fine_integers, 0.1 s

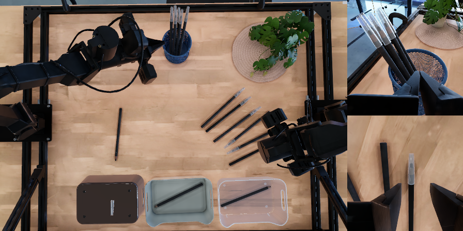R -74 -299 54, -12 -4 -99, -90 -42 13, 29. L 216 48 131, 33 -85 -41, -93 -36 0, 0. Camera -19 12 859, 4 1 -100, -2 -100 -1
-7398,-29946,5351,25631,-16248,-1234,2858,21578,4815,13111,18260,-12560,11877,0

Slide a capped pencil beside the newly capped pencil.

-7589,-29852,3903,25691,-16150,-1233,2218,21572,4820,13102,18270,-12565,11865,0
